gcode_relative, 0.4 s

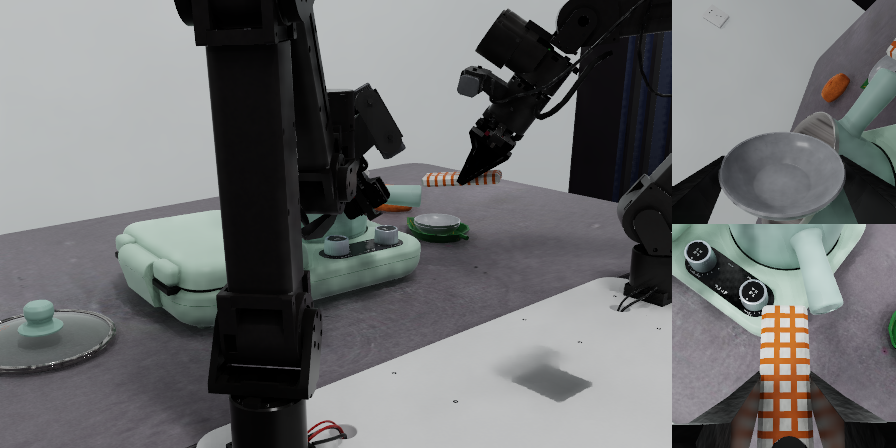R 206 -164 154, 47 29 -83, 55 -84 2, 33. L 287 -11 193, 69 -72 -3, -40 -35 -85, 77. Camera -440 593 361, 75 -61 -27, -63 -78 0

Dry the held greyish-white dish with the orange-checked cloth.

T1 G91 G1 X3.3 Y40.9 Z32.9 A-1.1 B2.5 C7.2 S21.4
T2 G91 G1 X-0.9 Y0.4 Z0.2 A13.9 B-14.4 C-2.2 S65.1
